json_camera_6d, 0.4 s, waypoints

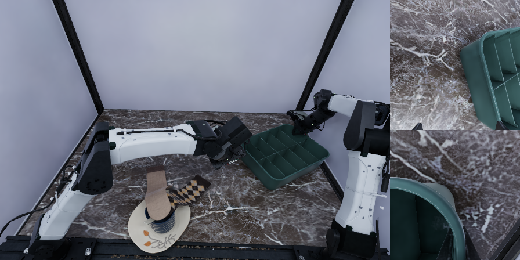R 476 14 886, -21 47 86, 90 -24 36, 7. L 125 92 666, 37 22 90, 85 -48 -23, 66. Camera 642, 1 -76 -65
{"right": {"position": [0.476, 0.014, 0.886], "rotation": [-0.370, -0.850, 0.374, 0.904, -0.237, 0.356], "gripper": 0.007}, "left": {"position": [0.125, 0.092, 0.666], "rotation": [-0.380, -0.852, 0.362, 0.848, -0.476, -0.232], "gripper": 0.066}}

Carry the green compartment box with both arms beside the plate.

{"right": {"position": [0.454, 0.019, 0.862], "rotation": [-0.189, -0.891, 0.412, 0.960, -0.080, 0.269], "gripper": 0.000}, "left": {"position": [0.125, 0.091, 0.666], "rotation": [-0.380, -0.852, 0.362, 0.848, -0.477, -0.232], "gripper": 0.066}}
